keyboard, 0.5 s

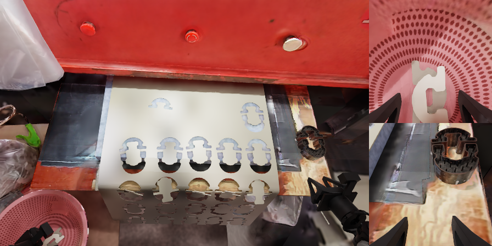R 480 719 165, -9 57 81, 100 6 7, 49. L -425 992 -7, 31 91 29, 69 0 -72, 64. Camera 769, 6 89 44, 100 -7 0

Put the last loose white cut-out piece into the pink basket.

L> a1 r58 w2
